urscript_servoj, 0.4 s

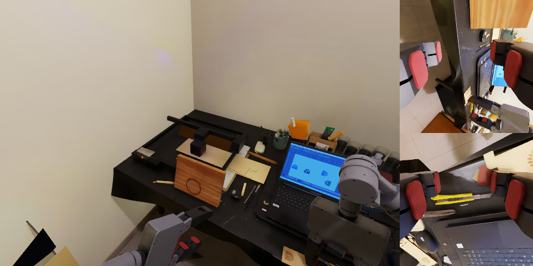R joints 141 -66 38 93 57 -119 101, 400 -444 32, -15 -13 -98, 75 63 -20, 106. L joints -71 -94 152 -123 29 62 -101, 529 1 101, 61 -55 -57, 43 -38 82, 106. Torso joints 582. Base. Camera 130 1 802, 83 0 -56, 0 -100 -1
servoj([2.4689, -1.1498, 0.6616, 1.6162, 0.9901, -2.0791, 1.7631]) # right
rq_move(0) # right
servoj([-1.2330, -1.6463, 2.6451, -2.1488, 0.5033, 1.0737, -1.7697]) # left
rq_move(0) # left
set_torso([0.582])
set_base([0.000, 0.000, 0.0000])

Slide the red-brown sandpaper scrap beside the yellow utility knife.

servoj([2.4602, -1.1206, 0.6610, 1.6409, 0.9941, -2.0755, 1.7444]) # right
set_base([0.000, 0.000, -0.0005])
